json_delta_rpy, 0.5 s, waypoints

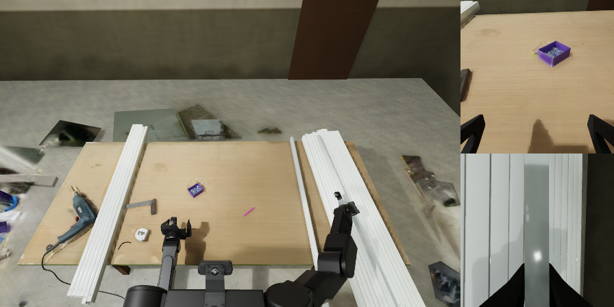R 529 -692 75, 45 -62 -65, 5 -71 71, 20. L 448 228 104, 93 0 -36, -1 -100 -3, 99. Camera -101 -49 1250, 66 1 -75, 0 -100 -1

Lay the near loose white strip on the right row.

{"right": {"position": {"x": 3.3, "y": -3.4, "z": -5.5}, "rotation": {"roll": 0.1, "pitch": -0.5, "yaw": -0.6}, "grip": 0.42}, "left": {"position": {"x": -2.0, "y": 1.0, "z": -2.0}}}
